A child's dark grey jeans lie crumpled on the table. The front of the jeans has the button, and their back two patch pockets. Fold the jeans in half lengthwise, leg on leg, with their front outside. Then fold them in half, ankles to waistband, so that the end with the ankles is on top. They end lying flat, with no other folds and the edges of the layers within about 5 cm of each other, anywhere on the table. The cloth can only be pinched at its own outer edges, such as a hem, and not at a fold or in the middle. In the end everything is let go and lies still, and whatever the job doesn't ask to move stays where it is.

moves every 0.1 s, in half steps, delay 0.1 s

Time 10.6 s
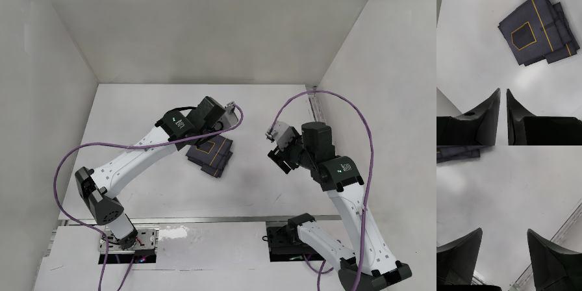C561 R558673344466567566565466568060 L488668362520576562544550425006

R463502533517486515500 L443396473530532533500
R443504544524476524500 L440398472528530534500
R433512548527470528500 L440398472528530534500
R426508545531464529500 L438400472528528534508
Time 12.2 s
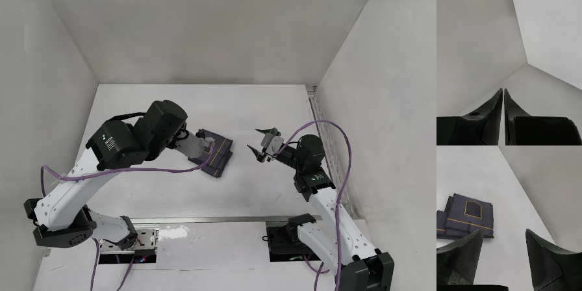C561 R532671354416506554542445572056 L465633352514561578467577446000

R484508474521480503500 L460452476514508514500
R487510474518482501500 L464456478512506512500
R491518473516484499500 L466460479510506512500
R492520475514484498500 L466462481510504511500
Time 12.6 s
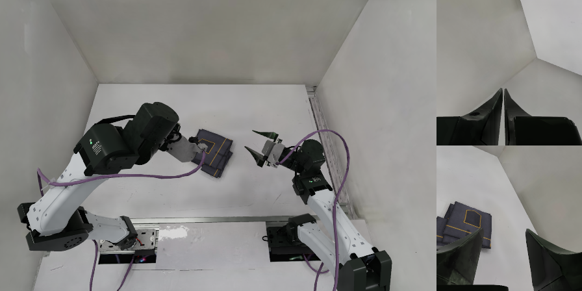C561 R531670352412499548538439570056 L462630351514559580460577450000

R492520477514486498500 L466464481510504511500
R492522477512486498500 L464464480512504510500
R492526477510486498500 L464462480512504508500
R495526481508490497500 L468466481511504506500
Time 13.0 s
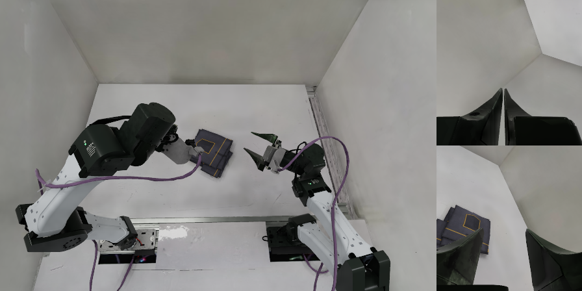C561 R530669350410496543536436568056 L460628350513558581455576453000

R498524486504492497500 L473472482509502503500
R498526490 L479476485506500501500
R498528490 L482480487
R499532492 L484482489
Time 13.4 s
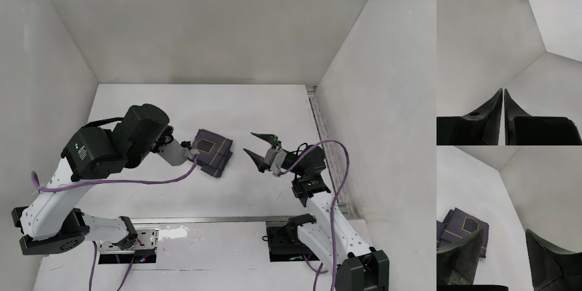C561 R530670349409494541534433566056 L459627349514557581453576455000

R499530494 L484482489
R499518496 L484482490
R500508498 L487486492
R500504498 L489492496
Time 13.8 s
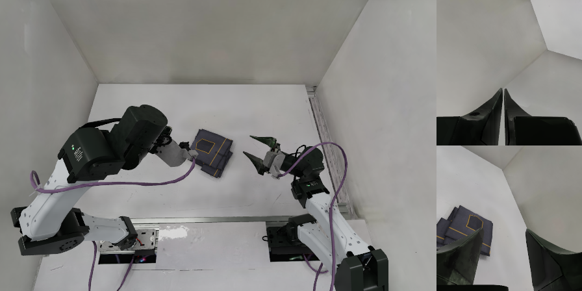C561 R530672349409496540533434567056 L458625348513555582454577456000

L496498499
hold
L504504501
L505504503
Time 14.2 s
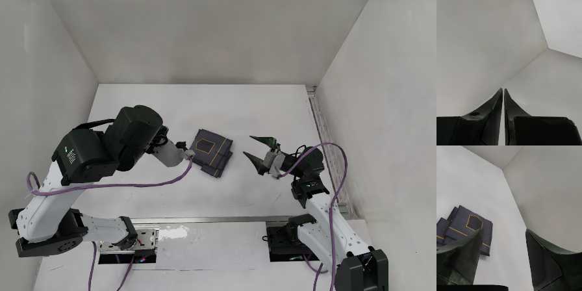C561 R530672349409496540533434567056 L457624347513555583454577456000

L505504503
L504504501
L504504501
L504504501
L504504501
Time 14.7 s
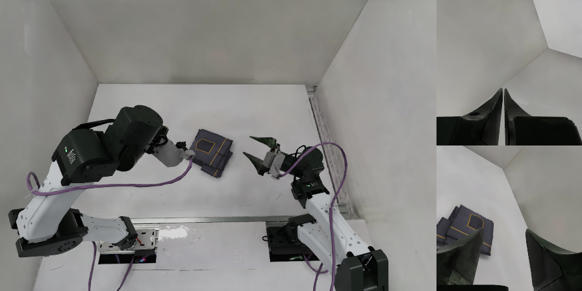C561 R530673349408496540532434568056 L457624347513555583454577456001

L504504501
R496504511486506502500 L516520511496500487514
R491508522470510505500 L527536518491500471510
R489514530455514508494 L539550526488500455516
R486510537447516509494 L546550531488500443507
R485502541445520509493 L550542530491502435515
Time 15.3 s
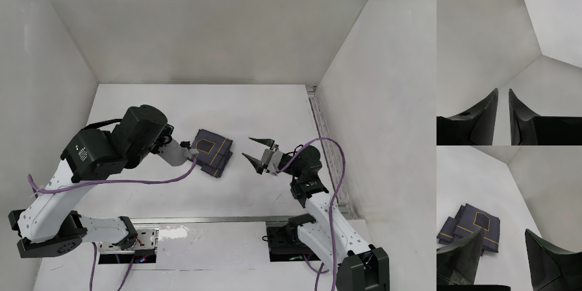C561 R529676350410502544536445576051 L459632350517559579462578451018

R484502539445520509500 L554536531494504430510
R486504535447522509494 L556532531496506428516
R485502533447524511500 L558528531496506428510
R483504533447526509495 L558522531498510427516
